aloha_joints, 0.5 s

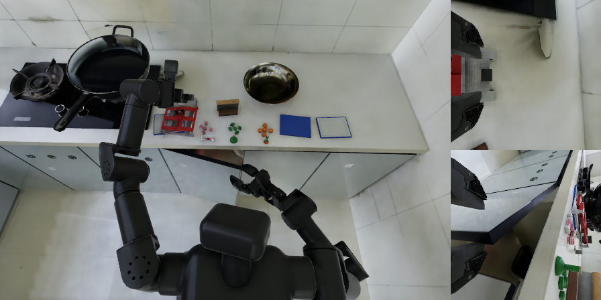R joints 0 -34 24 -131 -26 39 9, 431 -12 -97, 62 69 -37, 74 -67 1, 50. L joints -90 27 -46 -50 84 77 31, 712 244 88, 61 -7 -79, -11 -99 0, 52. Camera -13 26 961, 47 1 -88, 3 -100 0
[-1.569, 0.463, -0.811, -0.875, 1.469, 1.338, 0.538, 0.63, 0.008, -0.597, 0.424, -2.286, -0.453, 0.673, 0.150, 0.61]

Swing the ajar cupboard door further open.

[-1.569, 0.463, -0.811, -0.875, 1.469, 1.338, 0.538, 0.62, 0.195, -0.642, 0.371, -2.428, -0.449, 0.654, 0.049, 0.61]
